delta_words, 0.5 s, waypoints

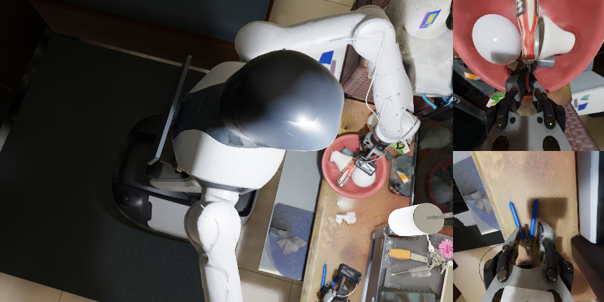R 360 1350 -122, 16 90 41, 87 6 -48, 31. L 493 1317 338, -10 98 -14, -80 1 60, 0. Camera 1393, 0 97 25, 100 0 0

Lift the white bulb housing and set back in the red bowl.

R right 0 L right 0 open 26
